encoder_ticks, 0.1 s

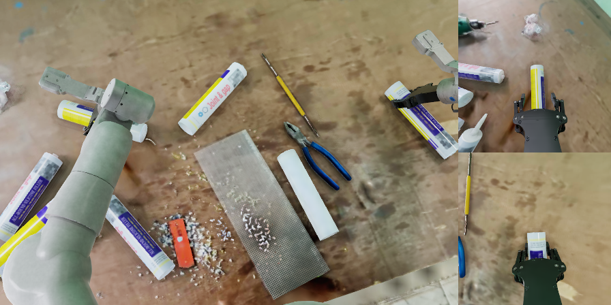R joints 57 57 -57 -47 36 42 51, 550 -488 31, 41 24 -88, 36 -93 -9, 45. L joints -75 15 81 -47 -132 -7 77, 653 261 82, 40 43 -81, 84 -52 14, 70. Camera 125 61 1048, 35 -8 -93, -23 -97 0
2698,2697,1396,1517,2458,2530,2629,45,1192,2222,2966,1515,548,1972,2928,70

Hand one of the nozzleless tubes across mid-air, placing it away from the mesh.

2696,2699,1396,1511,2458,2533,2623,70,1198,2211,2968,1530,550,1973,2918,70
